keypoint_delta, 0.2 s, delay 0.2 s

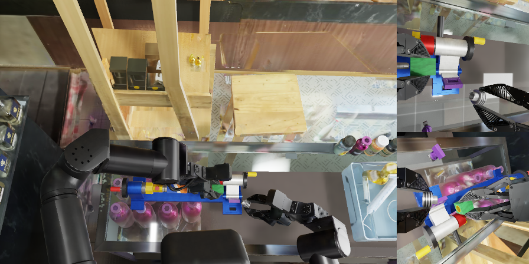R 199 1226 243, -62 74 26, 36 -3 93, 27. L 87 1255 305, 46 89 0, 0 0 -100, 30. Camera 1342, 2 92 39, 100 -2 0

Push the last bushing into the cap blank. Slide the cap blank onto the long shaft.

R500500500509499525490501475 L457498501499501531499501471
